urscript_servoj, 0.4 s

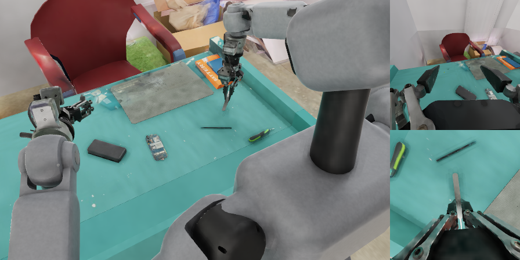R joints 45 58 -96 61 31 21 -75, 580 -210 43, -11 13 -99, 74 67 0, 12. L joints 78 -17 -64 -123 -85 35 -9, 541 342 303, 93 -25 -28, -26 -97 1, 88. Camera -210 388 877, 61 -35 -71, -50 -87 0
servoj([0.7880, 1.0199, -1.6702, 1.0578, 0.5355, 0.3714, -1.3166]) # right
rq_move(219) # right
servoj([1.3690, -0.2923, -1.1103, -2.1426, -1.4902, 0.6089, -0.1518]) # left
rq_move(0) # left

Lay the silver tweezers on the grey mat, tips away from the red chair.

servoj([0.7905, 1.0226, -1.6708, 1.0598, 0.5366, 0.3675, -1.3137]) # right
rq_move(255) # right
